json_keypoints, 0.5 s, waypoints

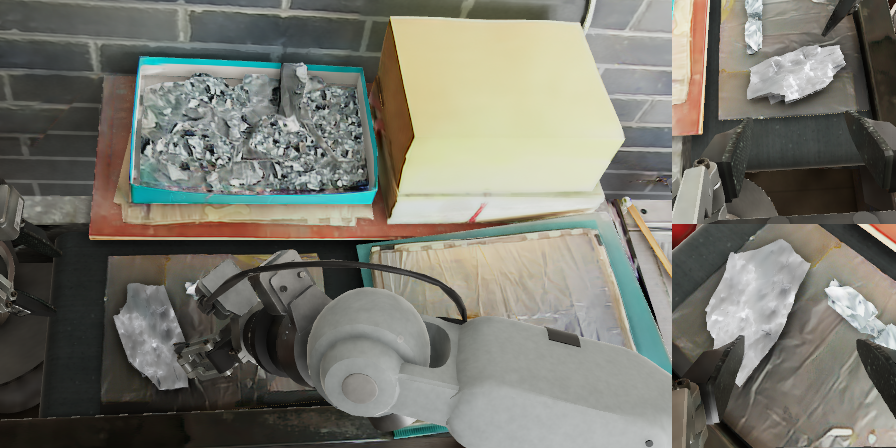R 508 186 55, 43 37 -82, 67 -75 2, 75. L 527 337 127, 0 -57 -82, -100 -1 0, 59. Camera 150 205 866, 50 -18 -84, -10 -98 15
{"right": {"points": [455.9, 142.2, 153.5, 476.4, 221.8, 54.0, 539.5, 151.1, 55.6]}, "left": {"points": [526.4, 405.3, 225.7, 487.2, 336.4, 127.3, 566.4, 337.0, 127.2]}}

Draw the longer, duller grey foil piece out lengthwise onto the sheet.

{"right": {"points": [423.0, 174.6, 150.3, 452.3, 255.6, 52.0, 508.2, 168.2, 51.4]}, "left": {"points": [525.8, 402.8, 226.7, 485.8, 333.9, 128.5, 565.6, 334.1, 128.3]}}
